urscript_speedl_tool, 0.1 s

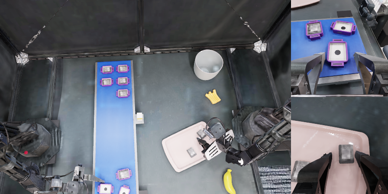R 244 1003 240, -47 68 56, 78 2 62, 41. L -172 974 23, 86 51 -4, -5 0 -100, 52. Camera 1019, 0 92 39, 100 0 0

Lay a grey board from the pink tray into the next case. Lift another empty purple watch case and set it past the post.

speedl(in_tool([0.000, 0.000, 0.000, -0.02, 0.00, 0.03]), a=5) # right
rq_move(87) # right
speedl(in_tool([-0.003, 0.002, -0.005, 0.00, 0.00, 0.00]), a=5) # left
rq_move(41) # left
